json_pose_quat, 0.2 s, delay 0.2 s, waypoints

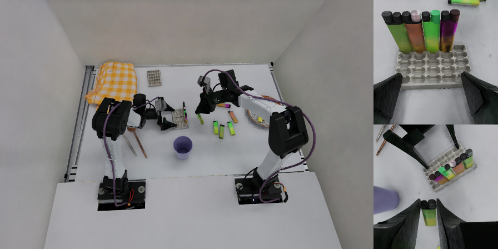R 336 -43 138, 11 86 -50, 87 -33 -36, 22. L 362 74 27, 10 -98 -17, -99 -10 0, 90. Camera -153 38 917, 47 -3 -88, -4 -100 2
{"right": {"position": [0.336, -0.043, 0.138], "rotation": [0.401, -0.761, -0.417, -0.294], "gripper": 0.022}, "left": {"position": [0.362, 0.074, 0.027], "rotation": [0.431, 0.567, -0.512, 0.480], "gripper": 0.090}}

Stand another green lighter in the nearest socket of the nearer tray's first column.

{"right": {"position": [0.314, -0.002, 0.162], "rotation": [0.460, -0.590, -0.534, -0.394], "gripper": 0.008}, "left": {"position": [0.360, 0.076, 0.017], "rotation": [0.427, 0.584, -0.508, 0.468]}}
